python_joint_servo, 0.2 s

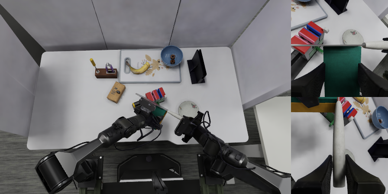R joints 55 57 -32 -32 39 7, 200 -155 185, 58 26 -77, 77 -47 43, 19. L joints -52 87 -52 -17 17 -5, 227 -29 183, 35 -59 -72, -62 -73 30, 50. Camera 59 30 998, 30 -1 -95, -2 -100 0
right.servo_j([0.954, 1.003, -0.560, -0.563, 0.683, 0.125])
right.gripper.move(0.019)
left.servo_j([-0.902, 1.521, -0.908, -0.289, 0.291, -0.094])
left.gripper.move(0.050)

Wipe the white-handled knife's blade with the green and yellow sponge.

right.servo_j([0.958, 1.004, -0.560, -0.564, 0.685, 0.128])
right.gripper.move(0.000)
left.servo_j([-0.872, 1.548, -0.974, -0.329, 0.339, -0.037])
left.gripper.move(0.045)
